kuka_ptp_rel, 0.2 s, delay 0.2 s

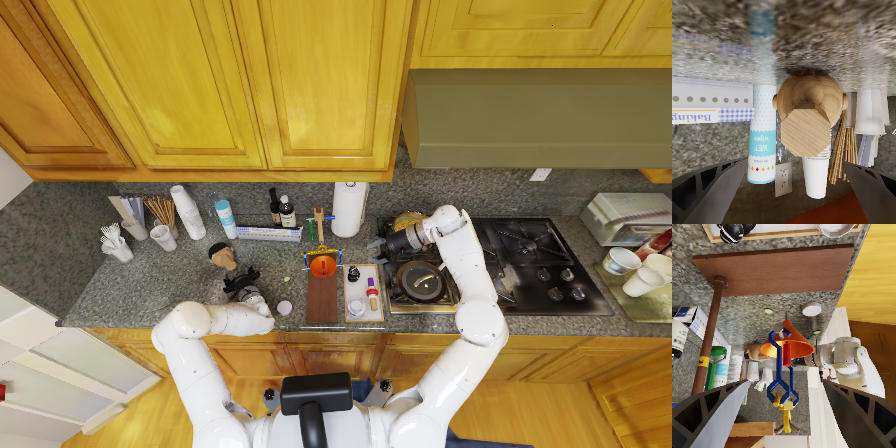R joints 37 -46 -44 -54 -96 -4 -86, 516 -182 287, 10 80 -59, -99 14 1, 52. L joints -21 -59 65 -100 59 50 -68, 621 353 97, 84 51 -17, -52 86 3, 65. Camera -87 -37 1111, 67 -4 -74, -6 -100 -1

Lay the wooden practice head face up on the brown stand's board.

R: GRIP(52.0)
L: PTP_REL {A1 0.95, A2 0.13, A3 -0.47, A4 1.18, A5 -0.19, A6 0.12, A7 0.38}
L: GRIP(66.3)
